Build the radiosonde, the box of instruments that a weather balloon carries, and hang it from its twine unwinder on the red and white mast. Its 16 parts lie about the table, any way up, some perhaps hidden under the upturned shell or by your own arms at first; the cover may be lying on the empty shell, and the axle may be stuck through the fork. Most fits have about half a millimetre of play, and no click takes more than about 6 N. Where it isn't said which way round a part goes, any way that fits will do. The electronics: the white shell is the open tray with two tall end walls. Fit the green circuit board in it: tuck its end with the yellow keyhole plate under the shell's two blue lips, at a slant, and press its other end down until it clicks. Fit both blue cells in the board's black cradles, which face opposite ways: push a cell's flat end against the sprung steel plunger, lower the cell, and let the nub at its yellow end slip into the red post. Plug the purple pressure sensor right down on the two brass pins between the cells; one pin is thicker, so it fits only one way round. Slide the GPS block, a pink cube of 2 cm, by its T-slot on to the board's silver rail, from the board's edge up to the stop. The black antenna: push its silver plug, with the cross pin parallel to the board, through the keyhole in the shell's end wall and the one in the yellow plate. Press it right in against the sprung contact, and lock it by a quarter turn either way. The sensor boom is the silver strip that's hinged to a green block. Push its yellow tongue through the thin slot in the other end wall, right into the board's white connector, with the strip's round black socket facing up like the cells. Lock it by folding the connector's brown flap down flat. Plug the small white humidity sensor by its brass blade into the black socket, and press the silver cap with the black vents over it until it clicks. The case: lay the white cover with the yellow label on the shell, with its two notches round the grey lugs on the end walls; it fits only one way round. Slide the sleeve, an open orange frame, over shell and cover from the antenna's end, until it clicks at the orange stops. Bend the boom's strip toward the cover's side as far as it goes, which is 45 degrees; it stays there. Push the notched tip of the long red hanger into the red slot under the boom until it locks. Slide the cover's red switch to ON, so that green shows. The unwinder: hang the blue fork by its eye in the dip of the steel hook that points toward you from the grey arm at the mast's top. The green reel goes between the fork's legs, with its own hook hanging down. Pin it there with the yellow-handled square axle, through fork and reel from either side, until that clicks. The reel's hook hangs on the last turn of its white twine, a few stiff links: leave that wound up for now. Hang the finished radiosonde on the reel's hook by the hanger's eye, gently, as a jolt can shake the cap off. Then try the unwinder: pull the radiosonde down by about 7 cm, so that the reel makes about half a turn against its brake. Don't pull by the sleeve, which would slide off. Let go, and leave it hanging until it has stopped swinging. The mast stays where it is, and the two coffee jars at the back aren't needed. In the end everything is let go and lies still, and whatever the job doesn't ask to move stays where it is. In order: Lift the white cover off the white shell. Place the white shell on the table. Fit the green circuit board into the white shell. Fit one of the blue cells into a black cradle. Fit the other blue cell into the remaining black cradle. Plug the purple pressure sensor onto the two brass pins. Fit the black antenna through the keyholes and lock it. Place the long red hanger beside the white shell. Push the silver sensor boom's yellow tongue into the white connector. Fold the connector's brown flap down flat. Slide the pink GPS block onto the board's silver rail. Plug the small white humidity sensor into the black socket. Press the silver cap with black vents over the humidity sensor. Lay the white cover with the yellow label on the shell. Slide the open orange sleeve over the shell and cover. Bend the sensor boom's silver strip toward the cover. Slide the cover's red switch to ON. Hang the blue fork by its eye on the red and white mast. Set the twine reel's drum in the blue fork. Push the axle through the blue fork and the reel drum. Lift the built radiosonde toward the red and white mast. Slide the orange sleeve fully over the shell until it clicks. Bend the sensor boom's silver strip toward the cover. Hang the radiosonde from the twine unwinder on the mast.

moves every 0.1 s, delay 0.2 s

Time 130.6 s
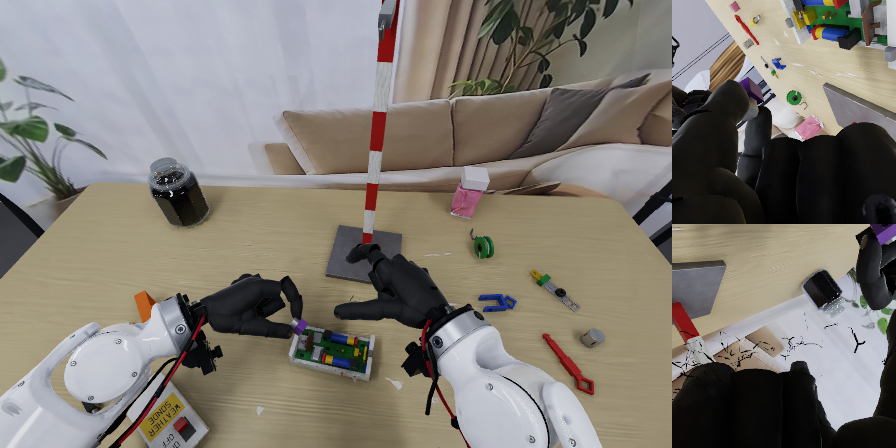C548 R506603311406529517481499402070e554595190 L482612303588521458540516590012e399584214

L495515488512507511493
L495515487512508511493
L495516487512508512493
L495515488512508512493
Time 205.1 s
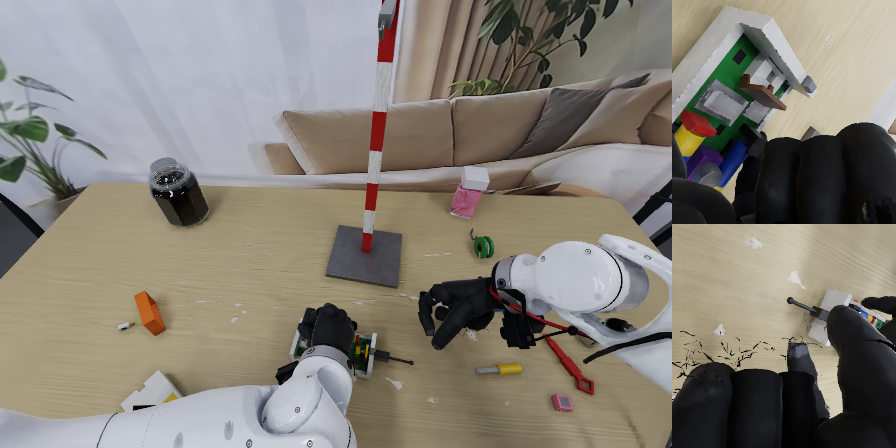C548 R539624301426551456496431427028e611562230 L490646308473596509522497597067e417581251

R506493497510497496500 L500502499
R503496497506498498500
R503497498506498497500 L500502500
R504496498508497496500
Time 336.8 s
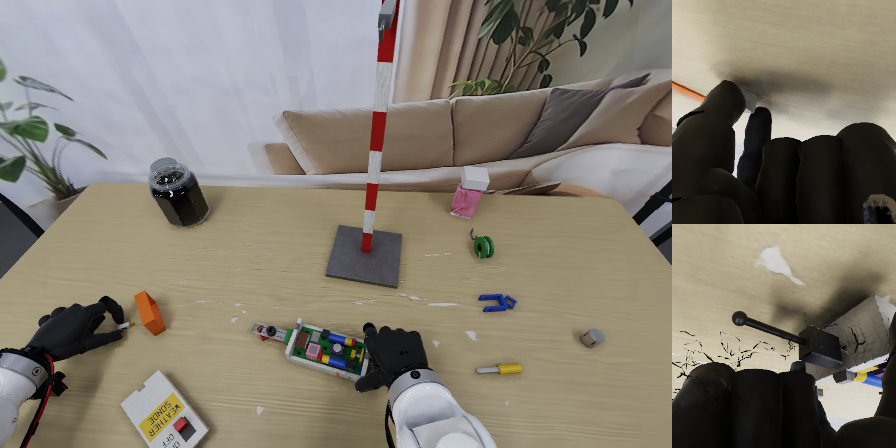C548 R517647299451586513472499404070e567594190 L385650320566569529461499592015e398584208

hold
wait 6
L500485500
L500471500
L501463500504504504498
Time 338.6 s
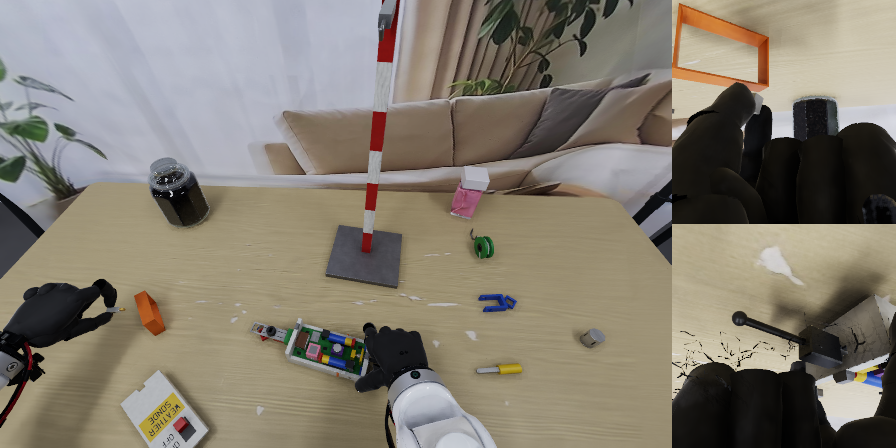C548 R517647299451586513472499404070e567594190 L392631320557578528490474596007e391578202

L514491498509513511498
L515492499509513511498
L515492499509513511498
L516492499509513511498
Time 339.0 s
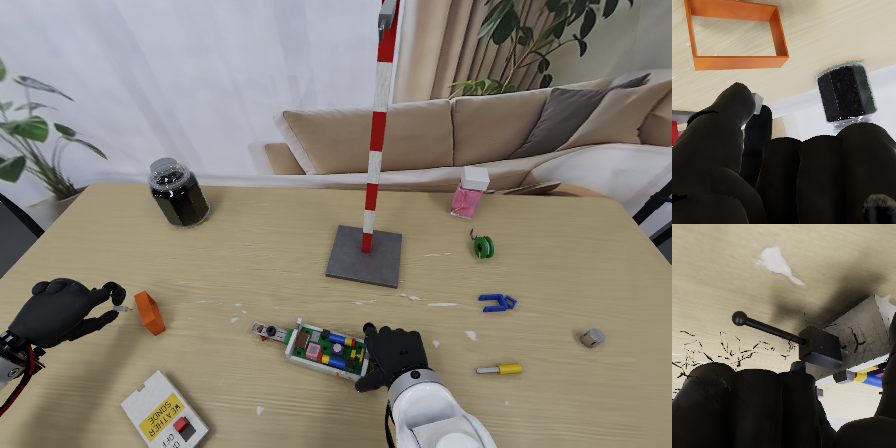C548 R517647299451586513472499404070e567594190 L398628318550582528513461591007e389575203

L517493499509513510498
L518494499510513510498
L518494499510512511498
L519496498509512511498
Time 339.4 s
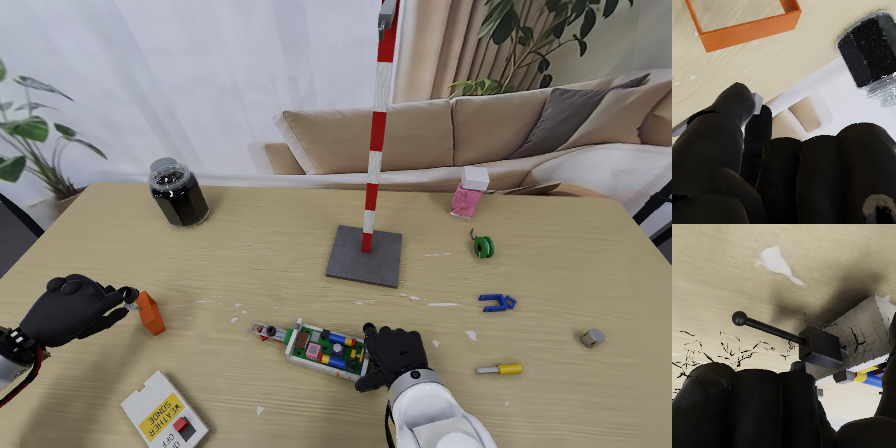C548 R517647299451586513472499404070e567594190 L405625318542585531535453581007e386573205

L520495499509513511498
L521496499510513511498
L521496499510513510498
L523498498509513510498
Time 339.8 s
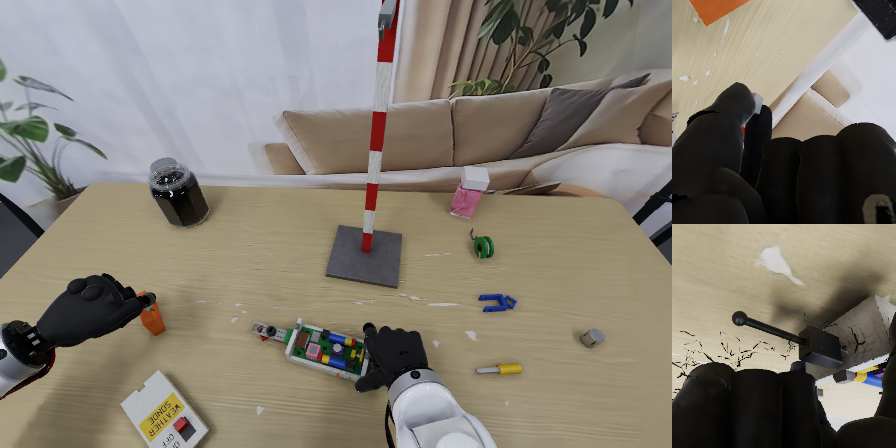C548 R517647299451586513472499404070e567594190 L413624317534587536557450566007e385571207

L523498499509513511498
L524498499510513511498
L524499499510513510498
L526500499510513510498
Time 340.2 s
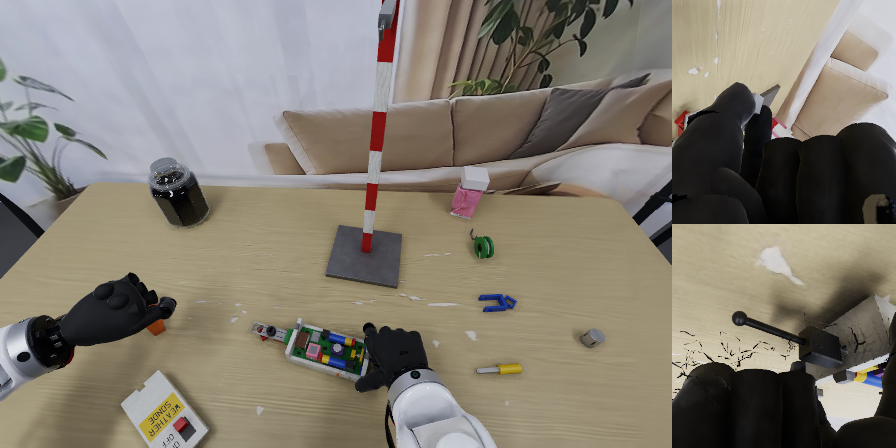C548 R517647299451586513472499404070e567594190 L422624316528586542575453547007e384570210

L526501500510513511498
L528501499510514511498
L528501499509513510498
L530502499509513510498
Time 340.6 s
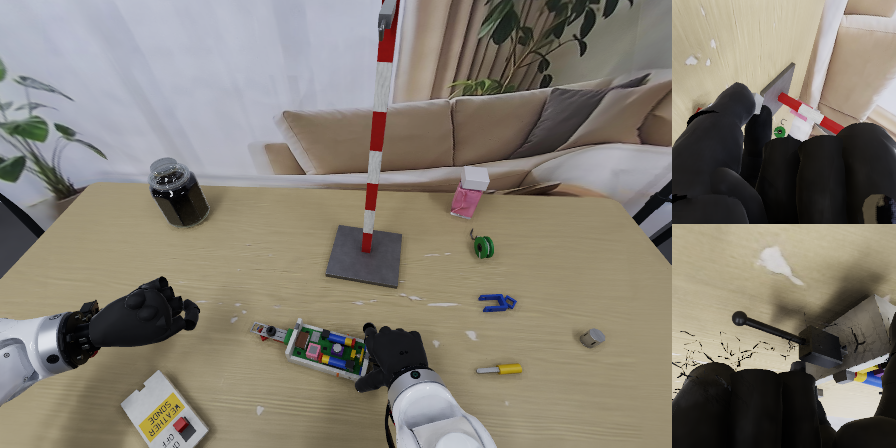C548 R517647299451586513472499404070e567594190 L432625315523584549589461525007e384570214

L530503499510513510498
L531504499510513510498
L531505499510513510498
L533505499510513510498
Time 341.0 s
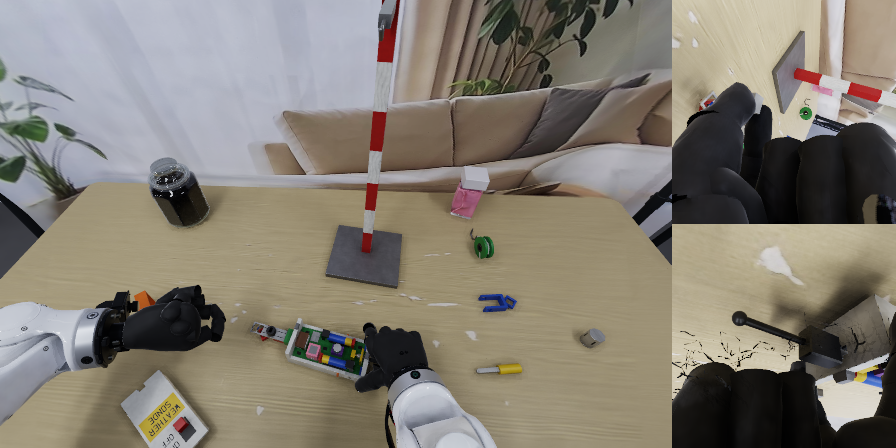C548 R517647299451586513472499404070e567594190 L442627314520581555596472506007e385571218

L534506499510513510498
L532506499508512509498
L526505499507509507498
L521504500506507505498
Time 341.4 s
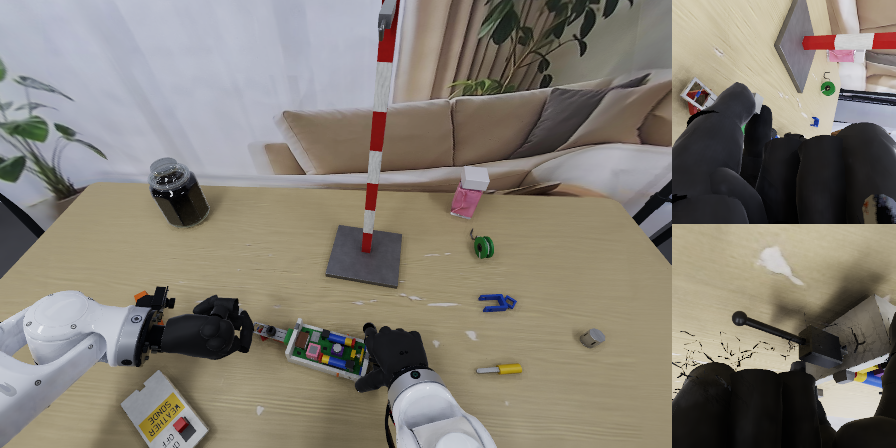C548 R517647299451586513472499404070e567594190 L456631313519575563598490483007e388573223

L515503499504505503498
L509505500502503502498
L505507501501502501498
L504508501501501501498
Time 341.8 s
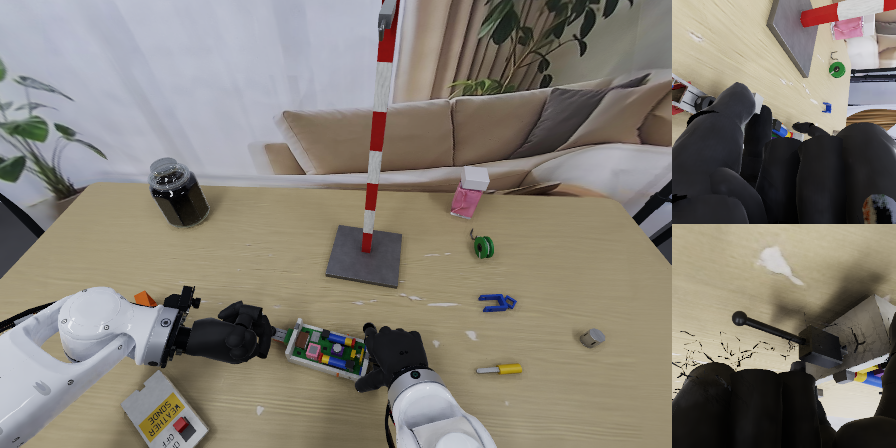C548 R517647299451586513472499404070e567594190 L463633313520572566596498473007e390575226

L503507500
L503506500501501501498
L503507500
L503507501501501501498
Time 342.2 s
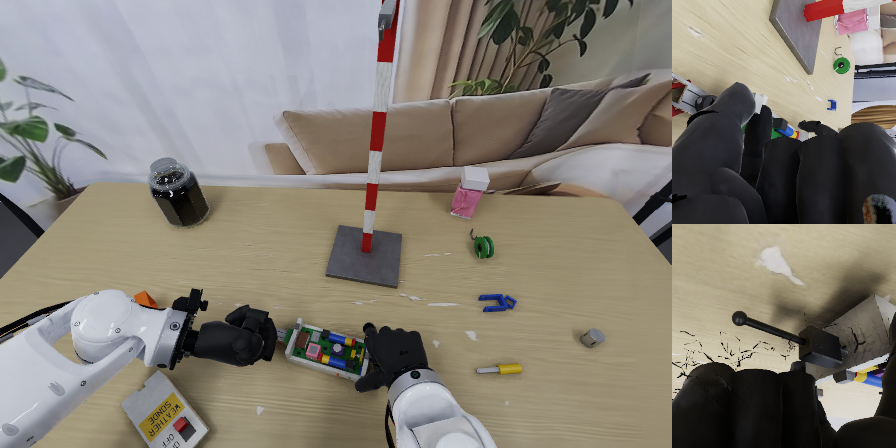C548 R517647299451586513472499404070e567594190 L465636313520571567596500471007e392576227

L502505500
hold
hold
hold
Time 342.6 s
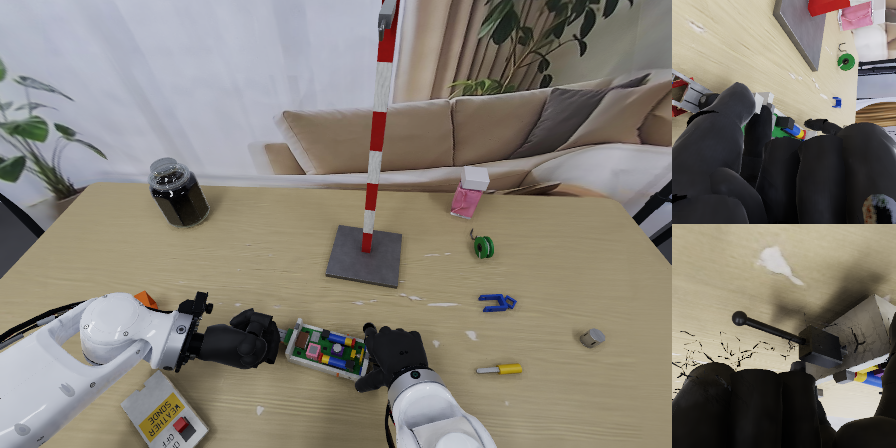C548 R517647299451586513472499404070e567594190 L466638313520571567595501470007e393577228

hold
L499502500499500498498
L498505499498500497498
L497504500498500497498
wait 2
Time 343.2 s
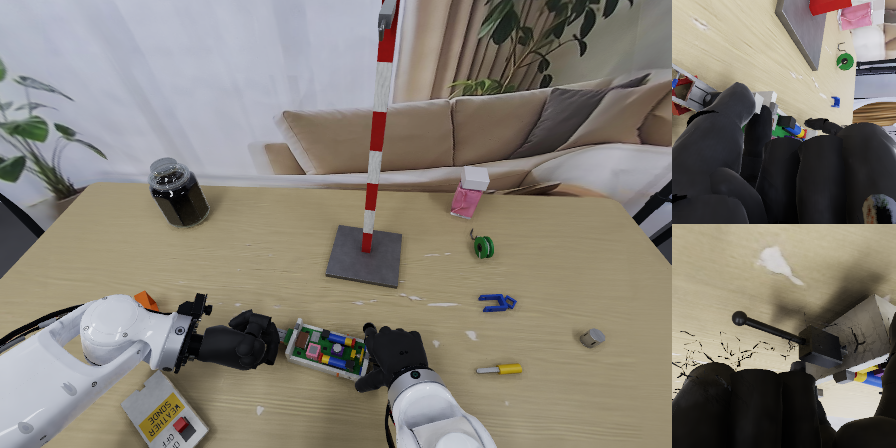C548 R517647299451586513472499404070e567594190 L465640312522572566595499470007e393577228

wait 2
L501500500
L502502500499501500498
L501503500
L500504500
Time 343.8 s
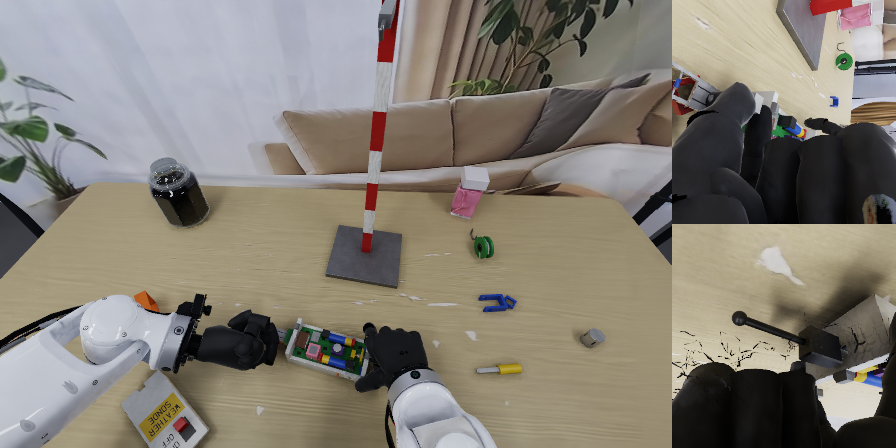C548 R517647299451586513472499404070e567594190 L465640312523572566595497470007e394578228

L500504499
L500504499
L500505499
L500507499
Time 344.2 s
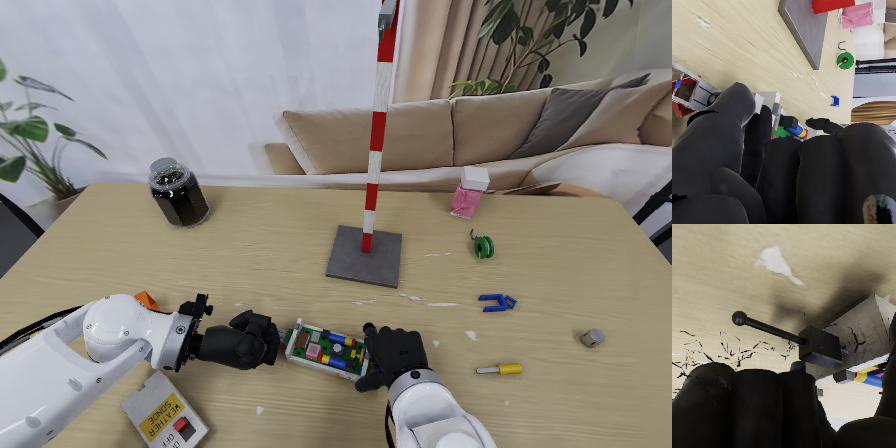C548 R517647299451586513472499404070e567594190 L465641313523572565595497469007e395578229

L500508499
L500509499
L499508498
L499505497
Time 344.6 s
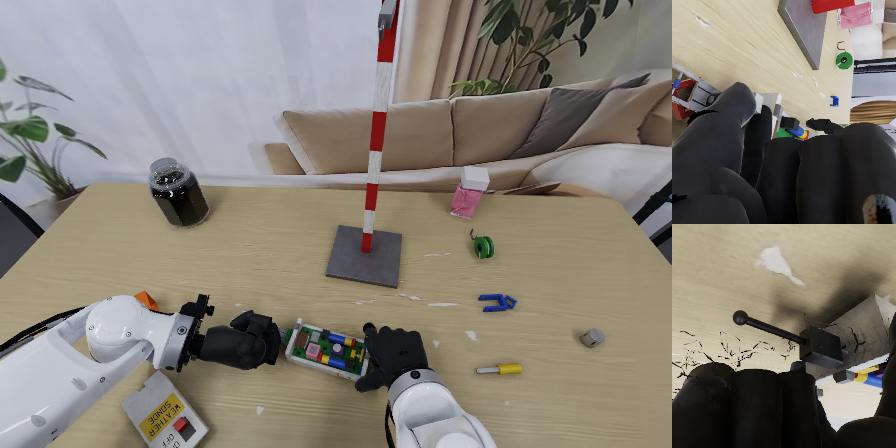C548 R517647299451586513472499404070e567594190 L465642313524572566595497469006e395578229

L499505497
L499505497
L499504497
L499504497
L499504498
L500504498
R500501500500500500522 L499504498
R501501500500500500522 L499503498
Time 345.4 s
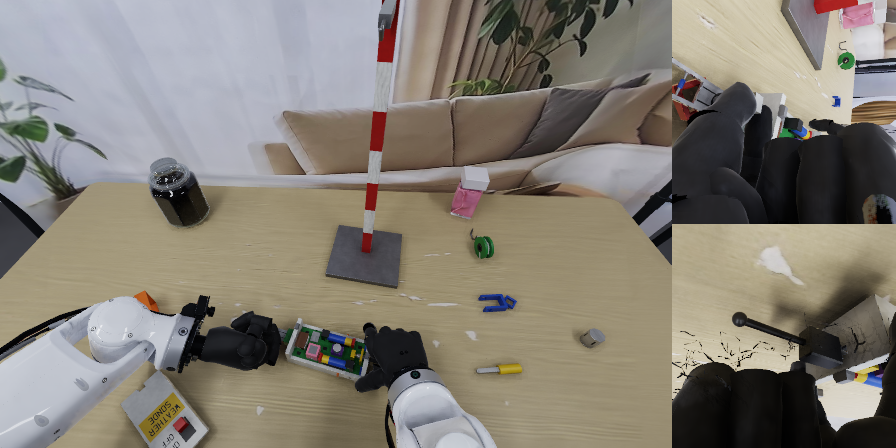C548 R517647299451586513472499404070e567594190 L465643313524572566595497469006e396579229

R503502499500500500518 L499503498
R505504499 L500503498
R508497498 L500503498
R510490497 L500502498
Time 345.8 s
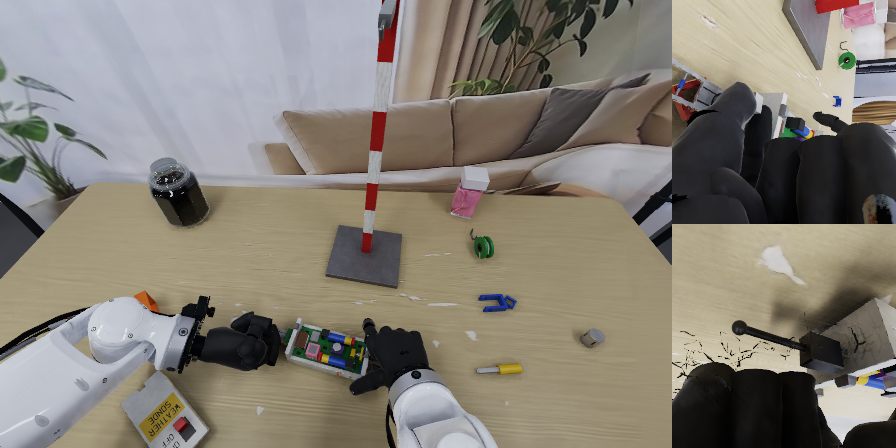C548 R518648299451586513472499404085e567594190 L465643313523572566595497469006e396579229

R511479497 L500502498
R512474496 L500502498
R508482498 L500502498
R503494500 L500502498
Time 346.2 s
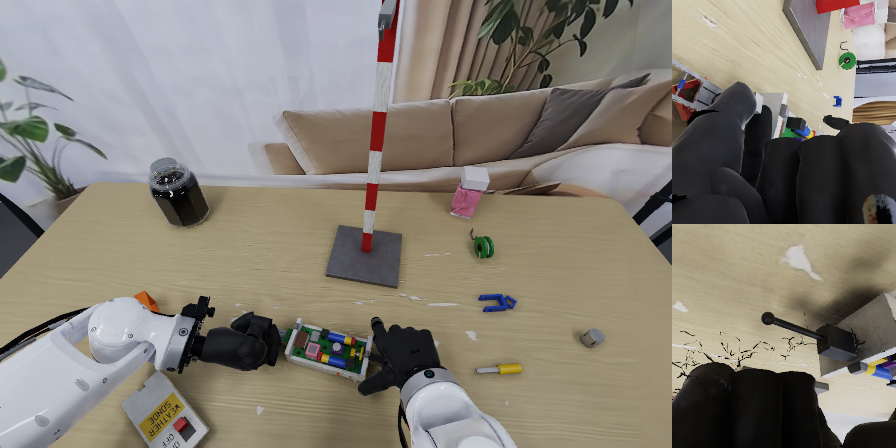C548 R521642298452587513472499404085e570593189 L465643313523572566595497469006e396579229

L500502498
L500502498
L500502498
L500502498
L500502498
L500502498
R515497501500501500460 L500501498499500501514
R529493503500503500460 L500501499499500501510
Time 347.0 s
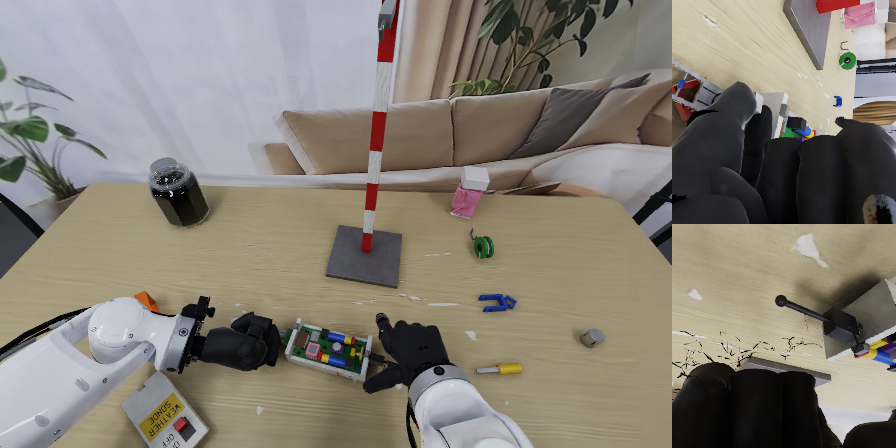C548 R523639298451586513472499404085e572592188 L465643313523572566595497469006e396579229

R539490504501504500474 L500500499500500500505
R525493503501502500495 L500498501
R526495503501502499500 L500497502
R530494503500503500500 L500496503
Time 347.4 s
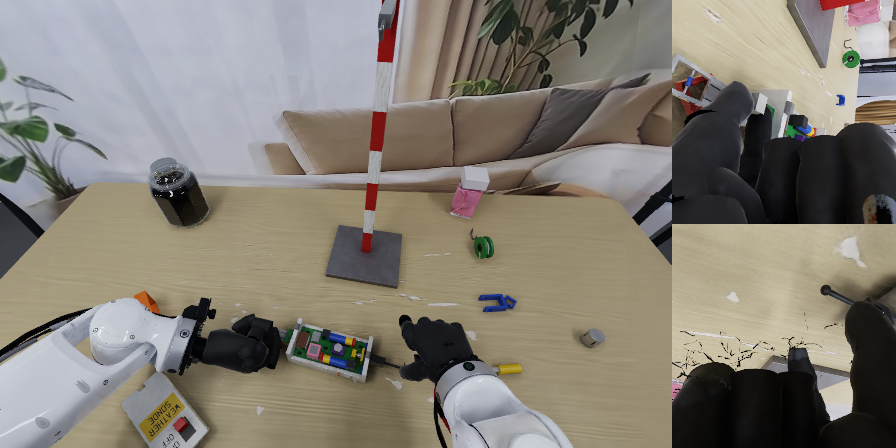C548 R533637299451586515469499405041e575590186 L465644312523573565595498469009e396579229

R539493505501504499500 L500496503
R526495504 L500496503
R525496503501502499500 L500496503
R530495503500503500500 L500495503
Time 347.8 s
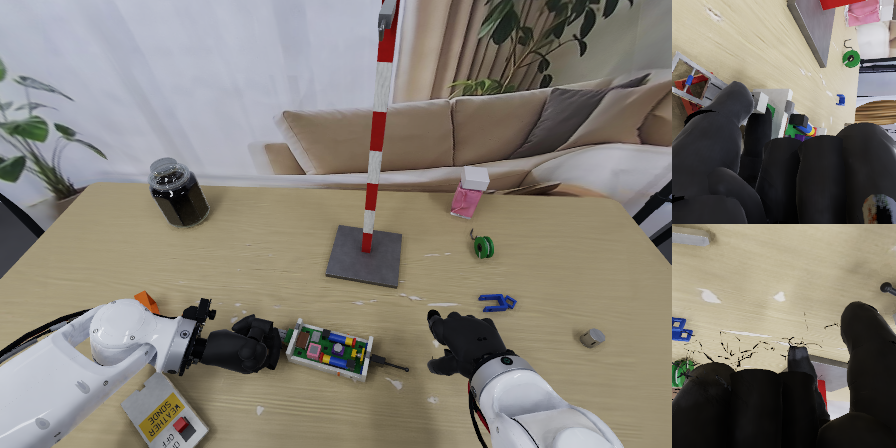C548 R544635300452586517466499406039e580587184 L465644312523573565595498469009e396579229

R539494504500504499500 L500496503
R526496503 L500498502
R526498503501502500500 L500498501500500500511e497496504
R531498503500503500500 L500498501500500500511e497496503
